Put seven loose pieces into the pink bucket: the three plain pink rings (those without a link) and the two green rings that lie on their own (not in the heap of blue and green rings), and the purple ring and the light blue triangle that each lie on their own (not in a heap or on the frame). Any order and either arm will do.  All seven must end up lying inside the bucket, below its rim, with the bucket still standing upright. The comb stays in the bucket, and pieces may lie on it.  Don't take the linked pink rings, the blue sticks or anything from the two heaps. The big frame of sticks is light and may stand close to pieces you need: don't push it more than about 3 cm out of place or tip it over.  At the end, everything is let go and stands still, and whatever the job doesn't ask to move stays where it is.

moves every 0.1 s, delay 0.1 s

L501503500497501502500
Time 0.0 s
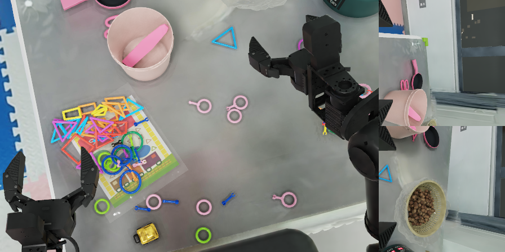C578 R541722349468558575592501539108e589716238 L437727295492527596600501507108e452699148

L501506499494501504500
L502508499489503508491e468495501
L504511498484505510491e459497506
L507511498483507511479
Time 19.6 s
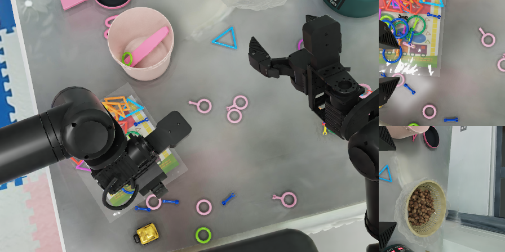C578 R541722349468558575592501539108e589716238 L480757275500600502562502422047e410665255

L503529475
L502522488499500500500
L501518491
L501512498
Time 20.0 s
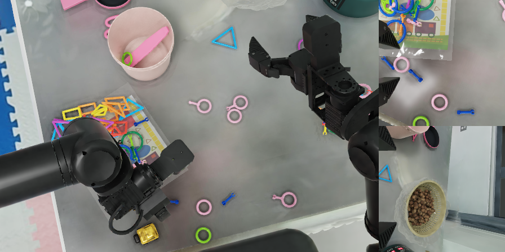C578 R541722349468558575592501539108e589716238 L481767269500600501562501421047e409671252

L500509498
L500505500
hold
hold
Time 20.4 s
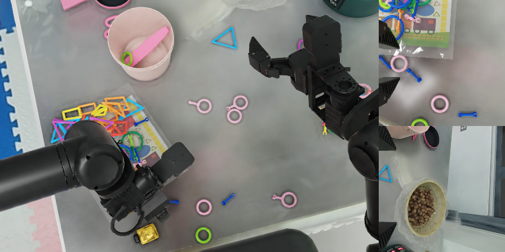C578 R541722349468558575592501539108e589716238 L481769268500600500562500421047e410673251

hold
L500504500
L500509500
L500512498
L500512498
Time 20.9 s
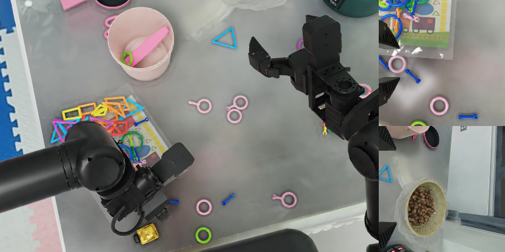C578 R541722349468558575592501539108e589716238 L481772268500600501562501421047e410675251

L500510498
L500509499
L500507500
L500505499
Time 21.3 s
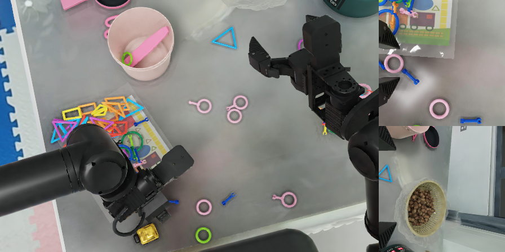C578 R541722349468558575592501539108e589716238 L481776268500600500562500421047e411676250

L500503500499499500460
L500502500499500500460
L500501500500500500462
L499499501501500500470
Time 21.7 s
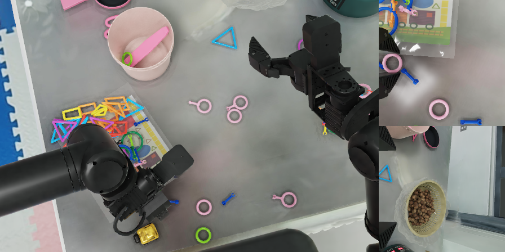C578 R541722349468558575592501539108e589716238 L481777268500600500562500422031e411677250

L499498499500500500470
L499499499500500500470
L500499500
hold
L500491501
L500482502
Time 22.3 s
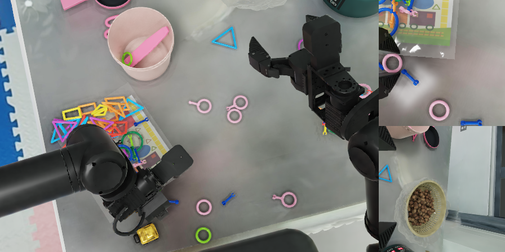C578 R541722349468558575592501539108e589716238 L481776267500600499562499422031e411676251

L498471511
L497465518
L496461535504500500490
L495461547505500500490
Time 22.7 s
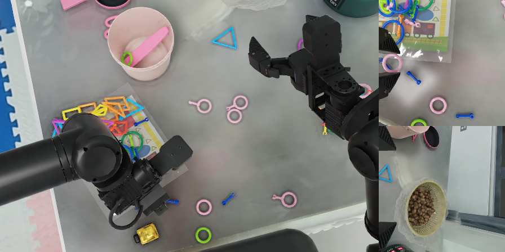C578 R541722349468558575592501539108e589716238 L480763273500600500562500422031e411669254

L494463558504500500490
L492466563504500500490
L491470567505499500490
L492472566504499500490
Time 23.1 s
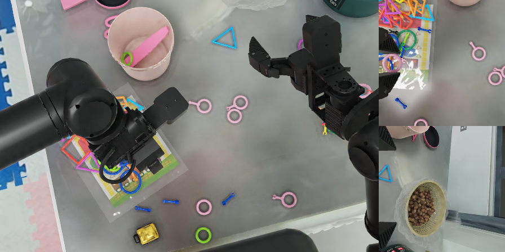C578 R541722349468558575592501539108e589716238 L478751297501600505562503421031e415660261

L494476561504499500490e519471519
L494478557504499500490e519468517
L490481554504500501490
L492484553503499500490
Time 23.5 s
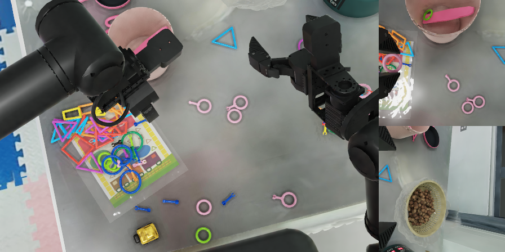C578 R541722349468558575592501539108e589716238 L476742321502600509562506422031e423651267

L493489551503499500490
L491492551503499501490
L491502543503499501490e525492511
L491510537503499501490
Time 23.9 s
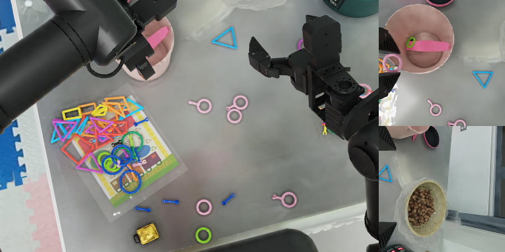C578 R541722349468558575592501539108e589716238 L476740340503599513562509422031e433647272

L490524530502500501490
L493535527503500501490
L494539515
L496534507
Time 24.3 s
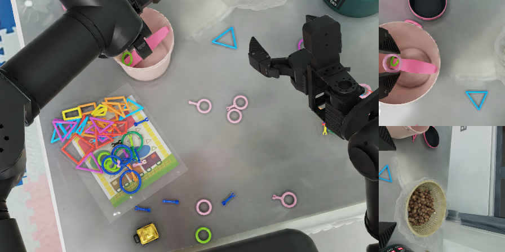C578 R541722349468558575592501539108e589716238 L473752351502599517562512422031e441652274

L497525503e506522499
L498519501e503519498
L503513499
L502509500
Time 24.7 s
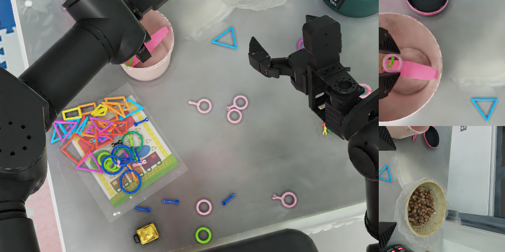C578 R541722349468558575592501539108e589716238 L472760352501599517562512422031e444659274

L501505500501500499514
L500504500501500499512
L500501500500499500510
hold
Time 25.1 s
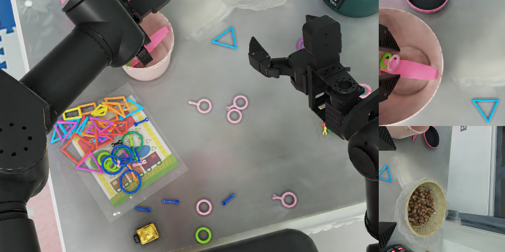C578 R541722349468558575592501539108e589716238 L472762352501598517562513423041e445661274

hold
hold
hold
L500491500
L500481500
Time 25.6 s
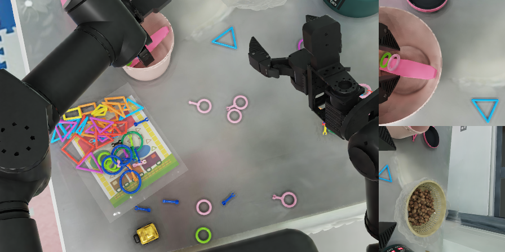C578 R541722349468558575592501539108e589716238 L472761352501599517563512423042e444659274

L504465497500501500500
L507454492499502500500
L512455485499504500500
L515461478499504500500e484482496
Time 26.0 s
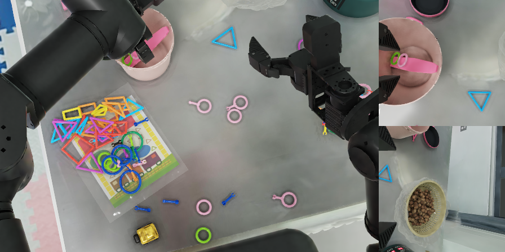C578 R541722349468558575592501539108e589716238 L475744347501599515561511421042e439652274

L518474469498504500500e484492495
L522482464498504500500
L524494455498505500500
L526502448497506500500
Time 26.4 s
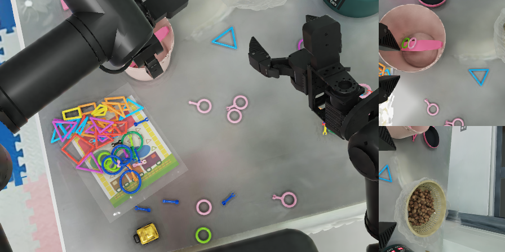C578 R541722349468558575592501539108e589716238 L481738333500599513557510419042e433651272

L526508446497505500508
L526508449498505499508
L525511448497504499511e495514495
L522513449497504500508e496506497
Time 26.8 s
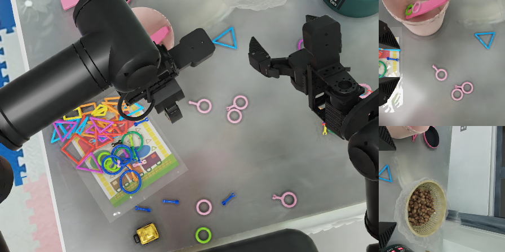C578 R541722349468558575592501539108e589716238 L491742311501600508552507415050e430659270

L522517446497505501506
L522520441497505501500
L523524438497505501500
L523527438496505501500e505506501
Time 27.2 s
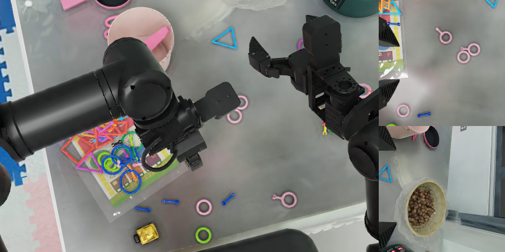C578 R541722349468558575592501539108e589716238 L500749288501600505547504412055e430662269

L522531442496505501500e510512501
L518534449497505501500
L513533462497503500500
L509531474498502500500
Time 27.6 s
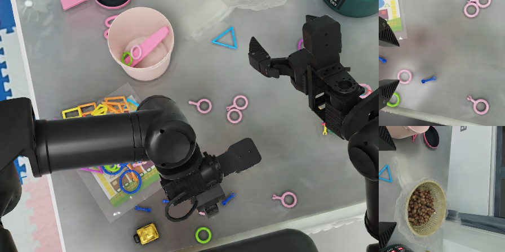C578 R541722349468558575592501539108e589716238 L508762268500600501542500409055e433668268

L504524487
L502519492
L501513497
L501510497
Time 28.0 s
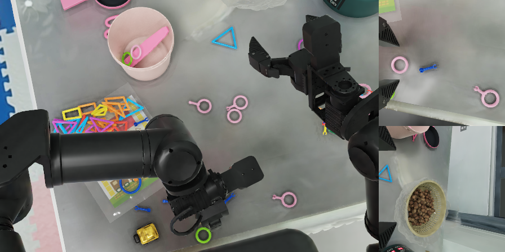C578 R541722349468558575592501539108e589716238 L509770265500600500542500409055e435675267

L501506499
L500502499e501506497
Le500505498
hold
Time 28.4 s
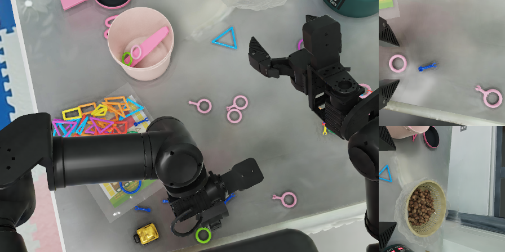C578 R541722349468558575592501539108e589716238 L509771265500600500542500409055e435676266

hold
hold
L500507500
L500512500
L500512498
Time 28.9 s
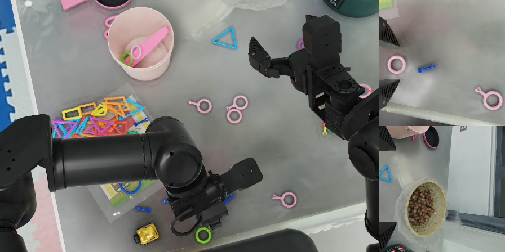C578 R541722349468558575592501539108e589716238 L509773265500600501542501409055e435678266

L501510498
L501508498
L501506498
L501503499500501500460
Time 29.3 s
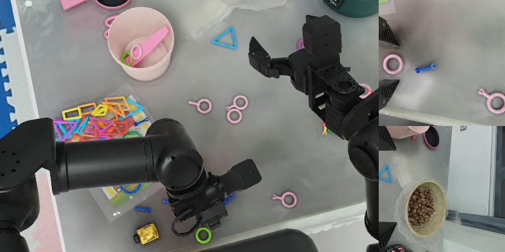C578 R541722349468558575592501539108e589716238 L509776265500600500542500409055e436680265

L501502499500501500460
L500501499499500500460
L500501498499500500468
L500501498500500500468
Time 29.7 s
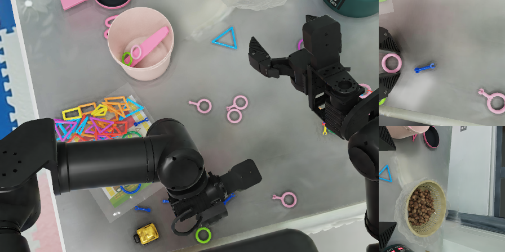C578 R541722349468558575592501539108e589716238 L509777265500600500541500409032e436680265

L500501499500500500468
hold
L500501498
L500501498
hold
L500493499
L499485500
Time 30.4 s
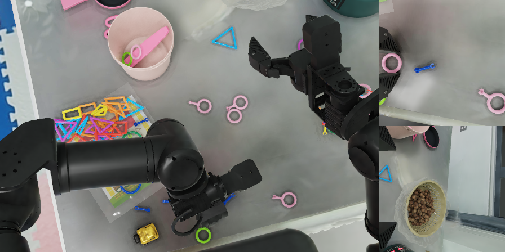C578 R541722349468558575592501539108e589716238 L509776264500600500542500409032e436678265

L496472511
L493464519502499500490
L488461536504498500490
L483462544503498500490
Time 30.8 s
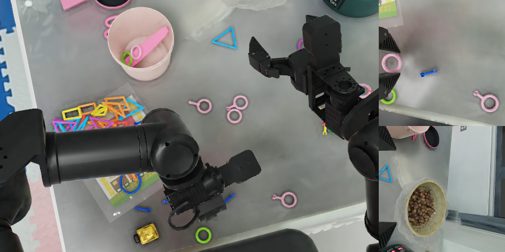C578 R541722349468558575592501539108e589716238 L506764271500600501542501409032e433671267

L479465554504497499490
L477469557504496499490
L476473558504496500490
L478475558504496500490e498470505
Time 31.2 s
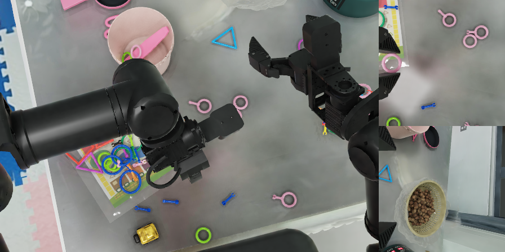C578 R541722349468558575592501539108e589716238 L497752293500600505546504411032e429661269

L479477554503496499490e500468505
L478479552503497500490
L479483548503497500490
L480483548503496500490
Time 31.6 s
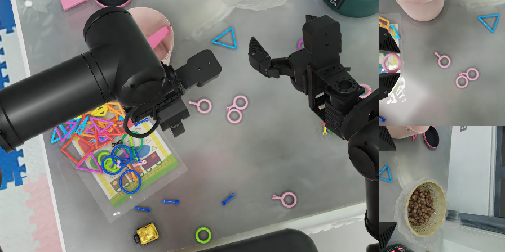C578 R541722349468558575592501539108e589716238 L489744314501600508550507414032e430652270

L478484551503496500490e510473505
L477486554503496500490e513474506
L474492552503496501490
L476499546503496500490
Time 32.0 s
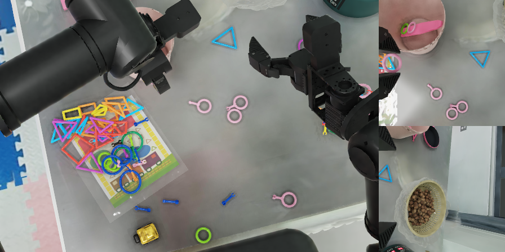C578 R541722349468558575592501539108e589716238 L481740335502599512555509417032e434645272

L480509537503497500490
L482516531503497501490
L486530523502498500490
L486539519501498500490
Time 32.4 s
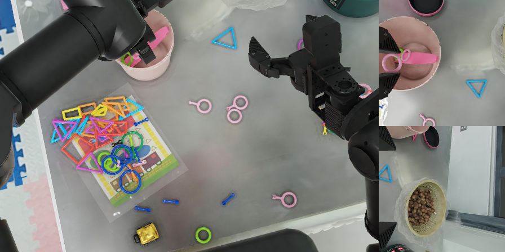C578 R541722349468558575592501539108e589716238 L475746349502599517558513419032e439649274

L489538510500498500490e510532501
L495531505e507529499
L502523501
L503517501
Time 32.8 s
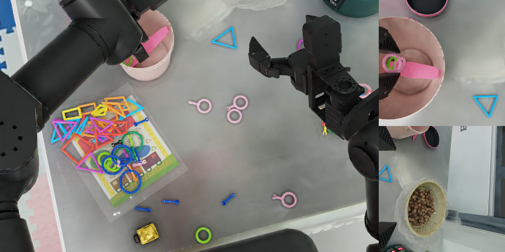C578 R541722349468558575592501539108e589716238 L471759352501599517559513420032e443658274

L501511501
L500509499
L500505500501499500514
L501503500501500500511
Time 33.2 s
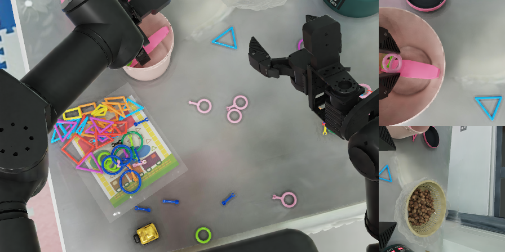C578 R541722349468558575592501539108e589716238 L471763353501598518559514421033e444661274

L502501499500500499509
L502501500
L502500500
L502500500
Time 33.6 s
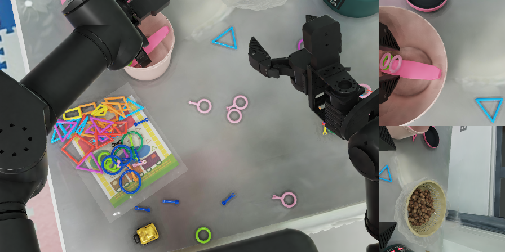C578 R541722349468558575592501539108e589716238 L471763352502598518560513421042e444661274

L502500500
L502499500
L502499500
L502499500
L502499500
L502499500
L502499500
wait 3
L501491500
L501482499
L502466497499501501500
L504457494
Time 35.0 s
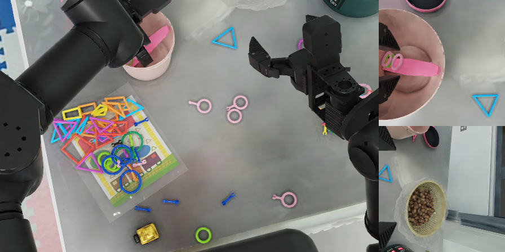C578 R541722349468558575592501539108e589716238 L472757351501599516559512420042e442657274

L510455488499503500500
L511460481499504501500
L514471472499505501500e481489494
L517478465499505501500e481496493
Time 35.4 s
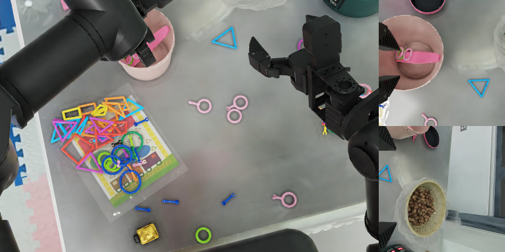C578 R541722349468558575592501539108e589716238 L476741343501599514555511417042e436649273

L521491453498505500500
L524498445497506500500
L523505442497506500500
L523508445498505500500
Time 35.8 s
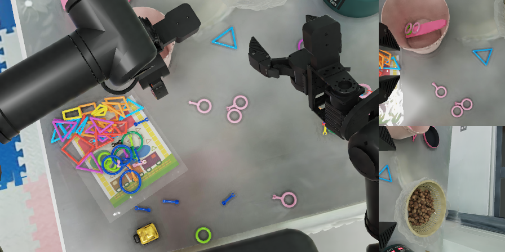C578 R541722349468558575592501539108e589716238 L484738321500599511549509413042e429652270

L522511445498505499507e494518495
L521511447498505500507e495511496
L518514446498505501508
L520517441497505501505
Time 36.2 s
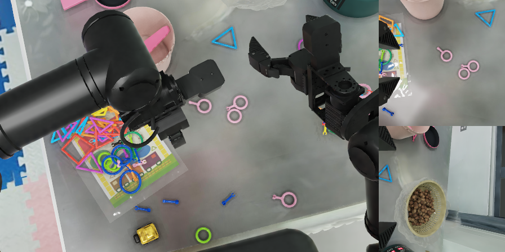C578 R541722349468558575592501539108e589716238 L493742299501600508543507410049e427658268

L519519438497505501500
L518520438497505501500e503497502
L519523437497506501500e508501504
L518525438498506502500
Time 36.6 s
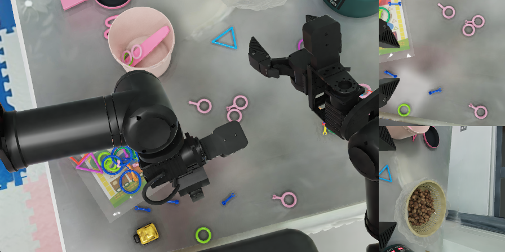C578 R541722349468558575592501539108e589716238 L502750274501600504537504407051e428661268

L518530441497505501500
L516534444496505501500
L511532461497504501500
L507530474498503500500
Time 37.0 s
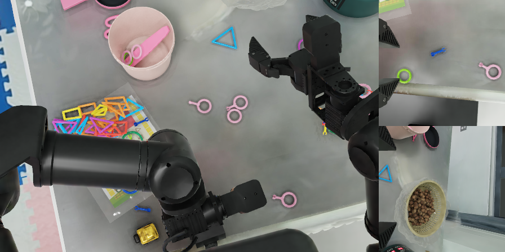C578 R541722349468558575592501539108e589716238 L508762253500600501530501405051e433669268

L503524487e503528490
L501520491e502525490
L501514497
L500511499
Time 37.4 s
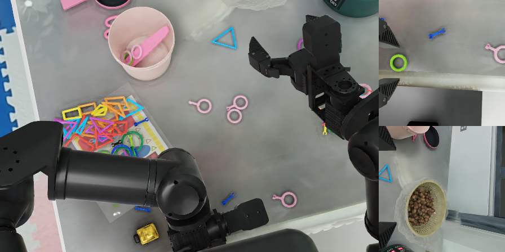C578 R541722349468558575592501539108e589716238 L509770249500600500529500404051e435677266

L499506500
L499503499
L499502500
L499502500
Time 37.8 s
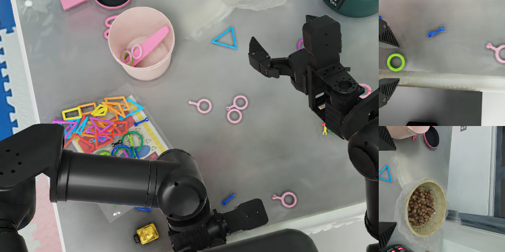C578 R541722349468558575592501539108e589716238 L509771249500600500530500405051e435679265

L499502500
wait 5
L499506499
L498511498
L497512498
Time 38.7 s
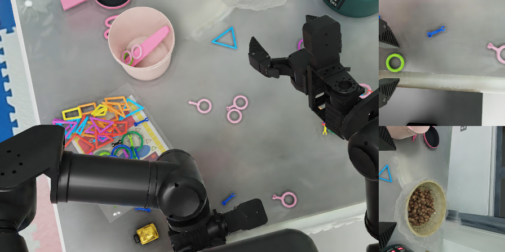C578 R541722349468558575592501539108e589716238 L509773249500600501530500404051e435680265

L498510499
L499507500
L500505499e500510494
L500503500500500500460e500510494
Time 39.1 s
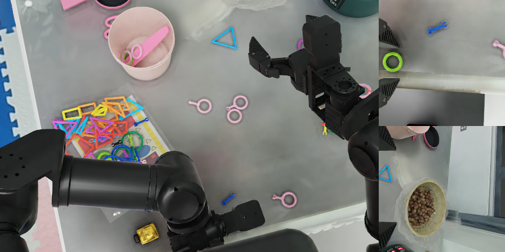C578 R541722349468558575592501539108e589716238 L508777249500600500529500404051e435682263

L501502500500499500460
L500500501500499500460
L500501499499500500469
L500501499499500500469
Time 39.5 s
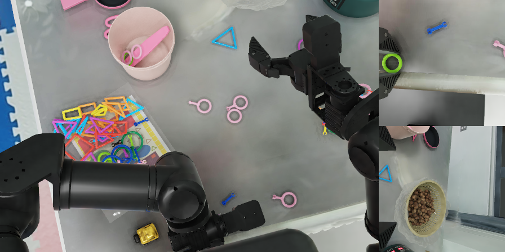C578 R541722349468558575592501539108e589716238 L509777249500600500530500404031e435684262

L499501500500500500469
hold
hold
L499492501
L499483502
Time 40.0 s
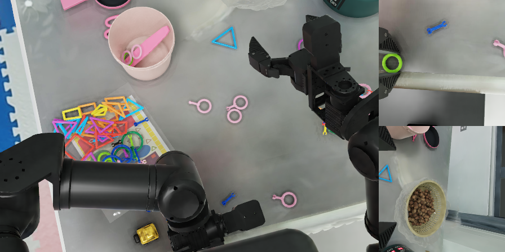C578 R541722349468558575592501539108e589716238 L508776248500600499529499404031e435682263

L496471513501498500490
L493464524502497500490
L488462542504496500490
L484463552504495499490
